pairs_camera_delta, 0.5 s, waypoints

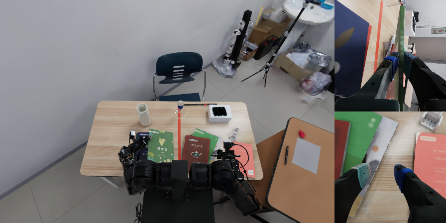R 354 246 1160, 5 -20 98, 100 2 -5, 30. L -106 164 1165, 71 -39 59, 34 -55 -77, 5. Camera 1218, -2 -53 -85

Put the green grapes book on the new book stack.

R: position x=+0 y=+0 z=+0 rotation rx=+0.0 ry=+0.1 rz=+0.1 grip=-1 | L: position x=-84 y=-15 z=+11 rotation rx=+2.9 ry=-6.4 rz=+6.1 grip=-5
